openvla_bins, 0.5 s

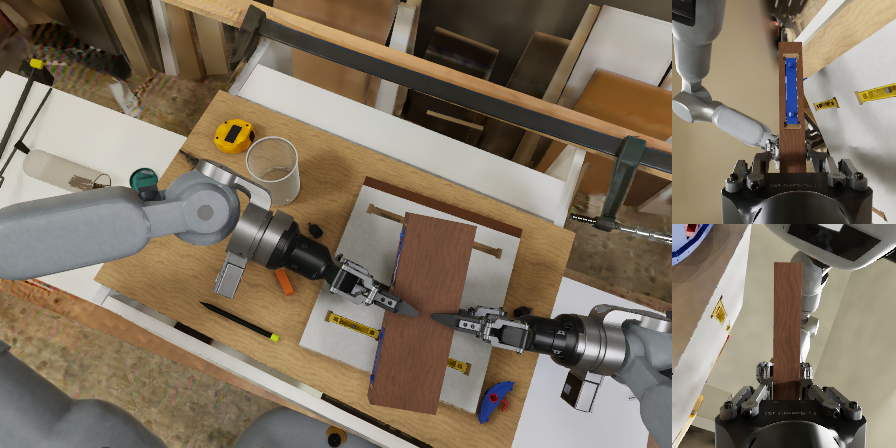R 133 122 660, -98 -20 -9, 7 8 -99, 28. L 93 110 655, 89 45 11, -8 -8 99, 50. Camera 1161, 0 -37 -93

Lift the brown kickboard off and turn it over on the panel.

128 128 128 128 128 128 0 128 128 129 127 129 127 0
